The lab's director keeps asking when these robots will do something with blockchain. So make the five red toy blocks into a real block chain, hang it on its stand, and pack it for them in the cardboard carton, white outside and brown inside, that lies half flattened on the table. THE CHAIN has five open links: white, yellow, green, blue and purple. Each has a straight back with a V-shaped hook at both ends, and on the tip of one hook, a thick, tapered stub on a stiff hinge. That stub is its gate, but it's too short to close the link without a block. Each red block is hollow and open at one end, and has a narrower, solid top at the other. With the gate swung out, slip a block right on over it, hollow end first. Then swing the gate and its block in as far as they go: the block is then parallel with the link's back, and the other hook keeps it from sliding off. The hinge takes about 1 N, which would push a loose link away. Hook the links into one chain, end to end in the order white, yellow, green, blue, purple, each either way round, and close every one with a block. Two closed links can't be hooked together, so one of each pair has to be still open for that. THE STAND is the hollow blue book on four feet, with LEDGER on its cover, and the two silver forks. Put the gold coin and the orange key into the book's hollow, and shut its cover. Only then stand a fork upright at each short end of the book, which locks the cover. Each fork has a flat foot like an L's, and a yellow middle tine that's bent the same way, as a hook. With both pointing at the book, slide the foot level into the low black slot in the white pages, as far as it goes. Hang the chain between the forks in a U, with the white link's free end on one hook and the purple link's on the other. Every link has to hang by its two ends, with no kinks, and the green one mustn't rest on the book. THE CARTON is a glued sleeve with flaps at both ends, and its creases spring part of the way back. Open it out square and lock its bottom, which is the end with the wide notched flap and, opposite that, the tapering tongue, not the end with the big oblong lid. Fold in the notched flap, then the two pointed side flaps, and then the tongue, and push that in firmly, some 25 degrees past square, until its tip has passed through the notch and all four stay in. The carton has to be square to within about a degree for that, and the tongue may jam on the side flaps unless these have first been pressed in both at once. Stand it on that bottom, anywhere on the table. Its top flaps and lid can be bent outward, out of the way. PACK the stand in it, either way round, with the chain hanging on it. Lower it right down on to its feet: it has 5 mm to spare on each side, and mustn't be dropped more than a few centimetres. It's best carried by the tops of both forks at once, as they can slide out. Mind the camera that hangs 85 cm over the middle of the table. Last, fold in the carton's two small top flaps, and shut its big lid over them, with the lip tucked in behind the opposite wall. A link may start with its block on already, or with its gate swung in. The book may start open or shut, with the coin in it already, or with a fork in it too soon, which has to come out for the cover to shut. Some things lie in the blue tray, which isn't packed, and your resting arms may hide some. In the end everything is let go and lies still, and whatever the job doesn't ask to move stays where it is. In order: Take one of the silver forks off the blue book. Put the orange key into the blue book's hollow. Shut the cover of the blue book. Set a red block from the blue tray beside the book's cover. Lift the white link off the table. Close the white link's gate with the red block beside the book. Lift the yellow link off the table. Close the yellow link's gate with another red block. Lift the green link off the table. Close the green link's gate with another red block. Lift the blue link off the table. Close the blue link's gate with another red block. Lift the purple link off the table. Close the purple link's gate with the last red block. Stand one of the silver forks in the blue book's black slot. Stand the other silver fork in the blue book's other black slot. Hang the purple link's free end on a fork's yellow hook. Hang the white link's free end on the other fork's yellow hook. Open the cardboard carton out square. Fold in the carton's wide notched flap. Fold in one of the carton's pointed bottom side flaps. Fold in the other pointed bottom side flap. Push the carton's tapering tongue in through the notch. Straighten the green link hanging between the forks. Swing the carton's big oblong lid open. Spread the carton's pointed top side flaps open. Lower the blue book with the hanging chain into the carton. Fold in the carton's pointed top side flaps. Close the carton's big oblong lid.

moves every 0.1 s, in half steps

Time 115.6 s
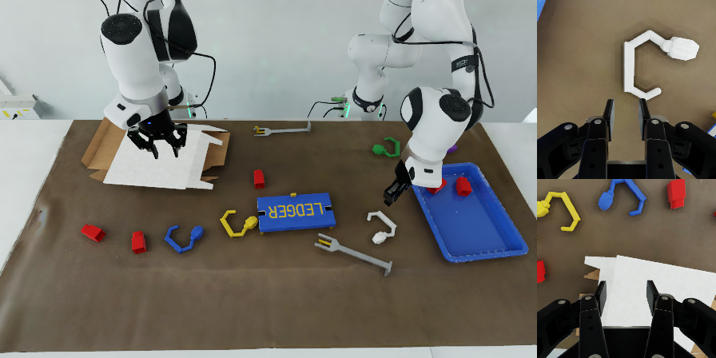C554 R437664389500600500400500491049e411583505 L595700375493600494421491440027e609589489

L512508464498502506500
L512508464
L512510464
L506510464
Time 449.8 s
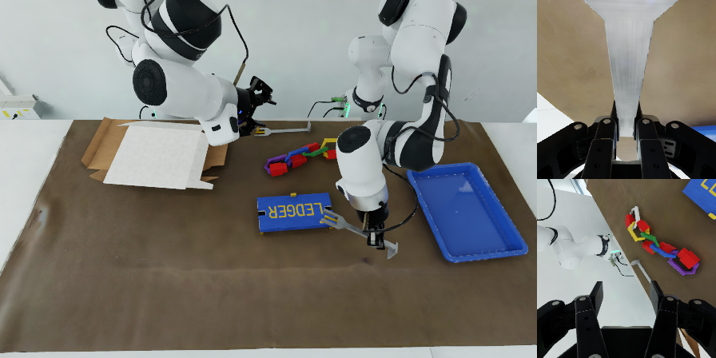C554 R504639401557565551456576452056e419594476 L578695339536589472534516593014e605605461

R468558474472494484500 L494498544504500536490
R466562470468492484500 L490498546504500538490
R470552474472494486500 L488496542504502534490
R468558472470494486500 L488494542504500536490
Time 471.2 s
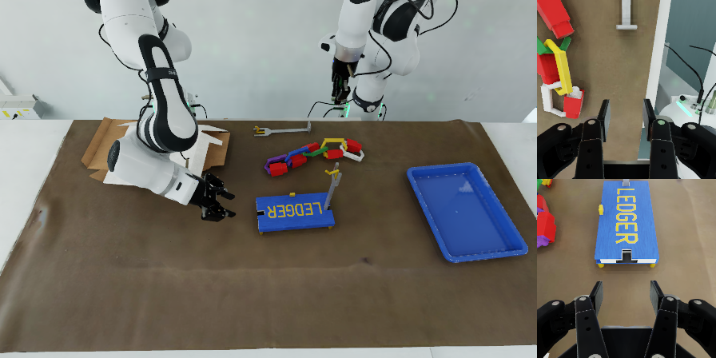C554 R480699370570571505507500400056e414596471 L564682467502600503493497600035e647601549

L512516518492502504500e554536508
L510508510494500504500
L510504506494500504500
L510504506494500504500
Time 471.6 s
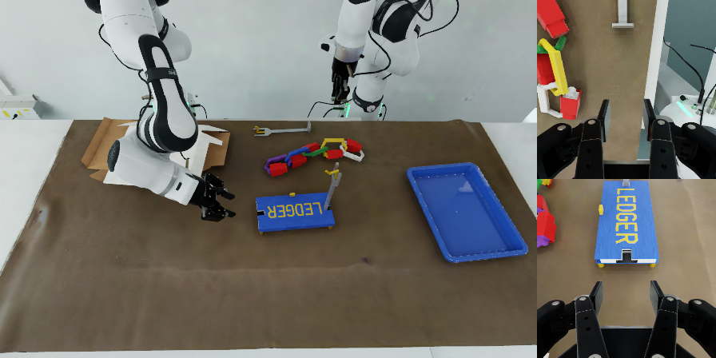C554 R480699370570571505507500400056e414596471 L564684468502600502494498600035e650602549

L510502506494500504500
L508502506494500504500
L508502506494500504500
L508502506494500504500
L508502506494500504500
L490508504494500504500
L468514504496500504500
L440520500
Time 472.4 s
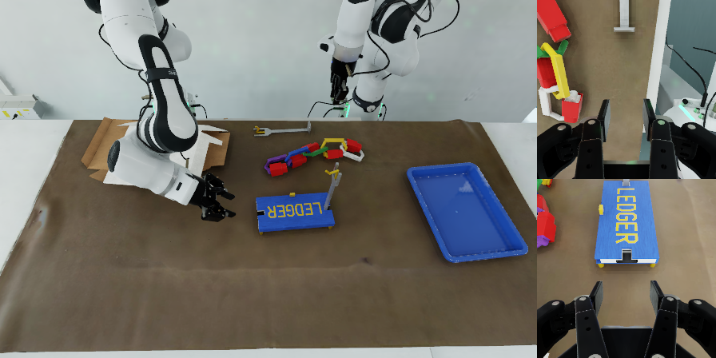C554 R480699370570571505507500400056e414596471 L562684468500600500494500600035e650602548

L420526498
L412530496
L402534494506500496500
L394534494508498494500
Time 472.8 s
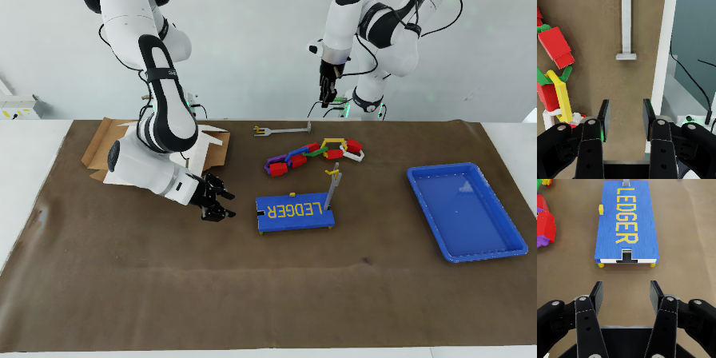C554 R480699370570571505507500400056e414596471 L553688467498600497494503600035e647598542

L394530492508498494500
L388530492508498494500
L386532492508500496500
L390532494508500496500
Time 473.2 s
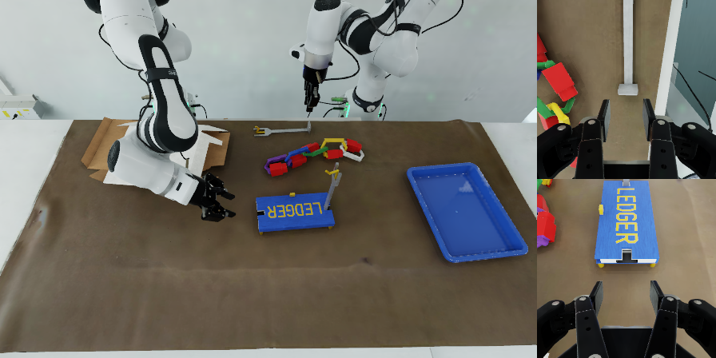C554 R480699370570571505507500400056e414596471 L541691466498600496494504600035e637591535

L392532494510498496500
L400532496510498496500
L410530496510498496500
L420528498508498496500
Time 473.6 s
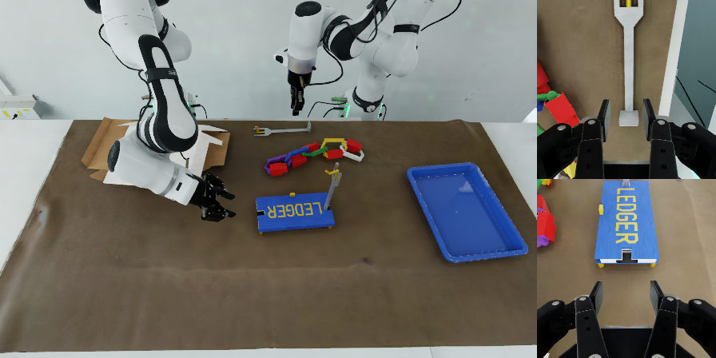C554 R480699370570571505507500400056e414596471 L528694465499600497494503600035e625586526

L432524500508498498500
L440522500508498498500
L450518500508498498500
L454518500508498498500
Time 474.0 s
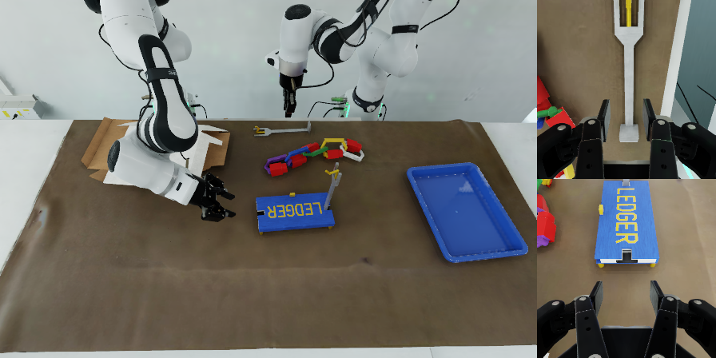C554 R480699370570571505507500400056e414596471 L523696464499600497494503600035e619585522

L456518502508498498500
L458518502508498498500
L458520502506498498500
L460520502506498498500
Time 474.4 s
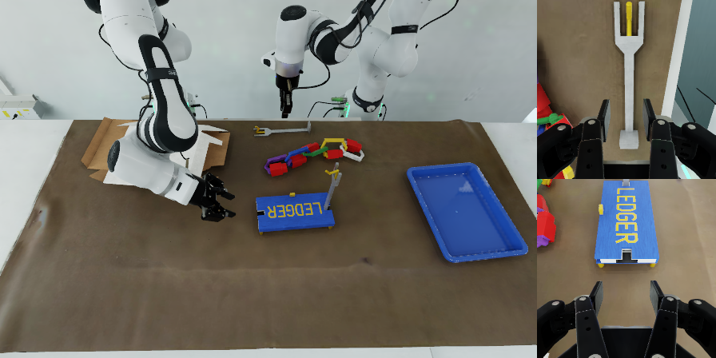C554 R480699370570571505507500400056e414596471 L520696464499600497494503600035e617585521

L466518502506500498500
L472518502506500498500
L476516502506500498500
L480514502506498498500
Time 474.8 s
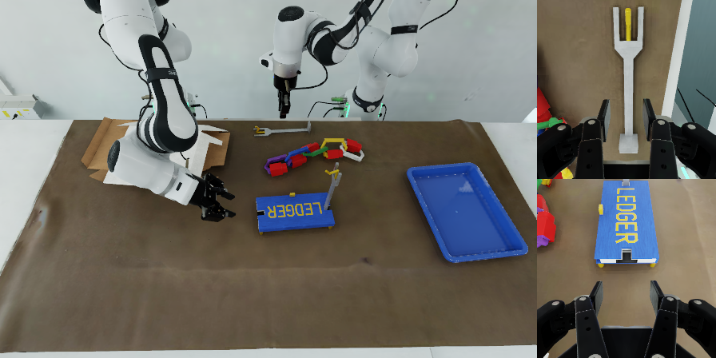C554 R480699370570571505507500400056e414596471 L518697464499600497494503600035e615585520

L480514502506498498500
L480514502506498498500
L480514502506500498500
L480514502506500498500
L480514502506500498500
L480514502506500498500
L480514502506500498500
L482514502506500498500
L486512502506498498500
L492506500
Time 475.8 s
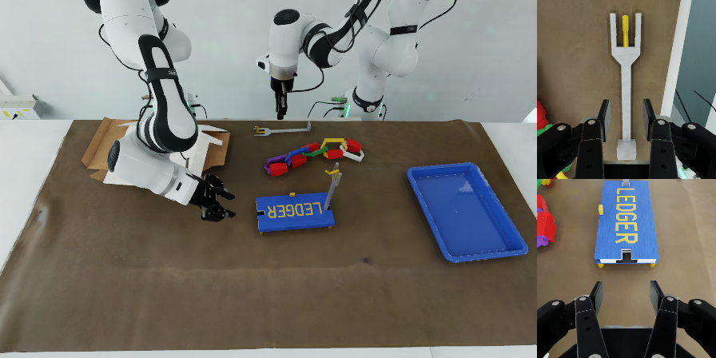C554 R480699370570571505507500400056e414596471 L516699464500600499494501600035e612584518

hold
L502496498
L504494500
L506494500
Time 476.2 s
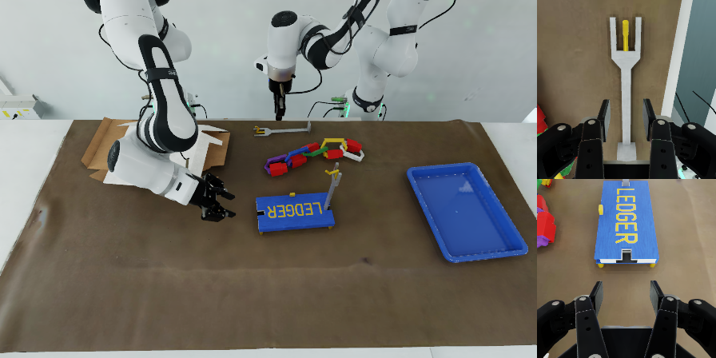C554 R480699370570571505507500400056e414596471 L515699464500600500494500600035e611584517

L508494500
L508496500
L508496500
L508496500
L508496500
L508496500
L508496500
L508496500
L508508500
L510522500
L510540500
L508558500
L504570498
